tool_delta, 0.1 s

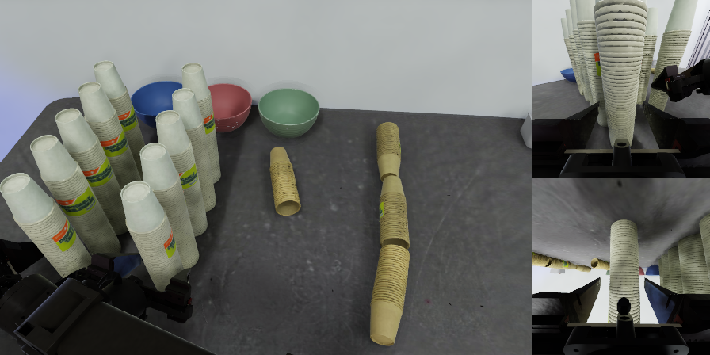R -156 502 288, 28 50 82, -95 0 33, 76. L -311 510 304, 69 12 71, 71 -1 -70, 76. Camera 607, 0 73 68, 100 0 0

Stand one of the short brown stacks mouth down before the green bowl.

R496502486499500504501 L502501498499501501501
